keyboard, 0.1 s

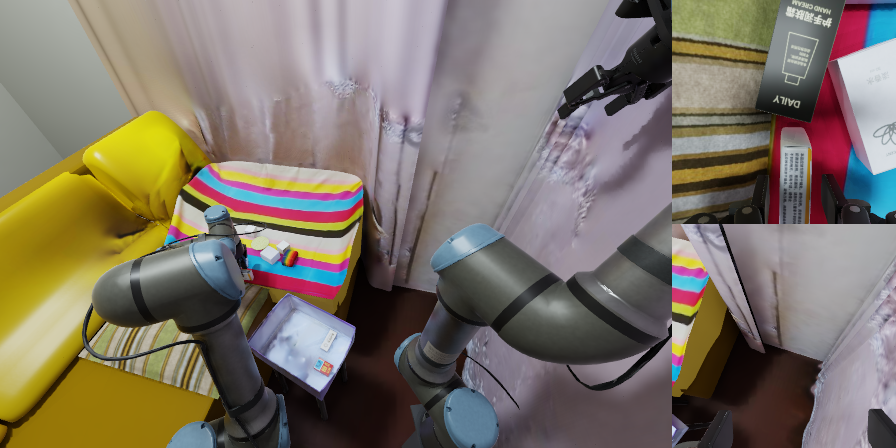R 457 247 524, -4 87 48, 100 0 8, 88. L -404 928 671, 0 100 0, 13 0 99, 39. Camera 977, -2 71 71, 100 3 0

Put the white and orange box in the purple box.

L> f2 x23
